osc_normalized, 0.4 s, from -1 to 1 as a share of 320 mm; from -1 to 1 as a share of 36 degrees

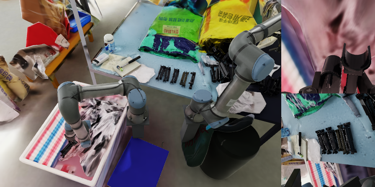R 206 -592 1213, 38 64 -66, -44 -51 -74, 88. L -25 793 363, -5 21 -98, -62 -77 -14, 44. Camera -750 211 1968, 62 -2 -79, -3 -100 0

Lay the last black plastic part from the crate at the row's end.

[0.000, 0.000, 0.000, 0.000, 0.000, 0.000, -1.00, 0.061, -0.224, 0.228, -0.113, -0.033, 0.056, 0.91]
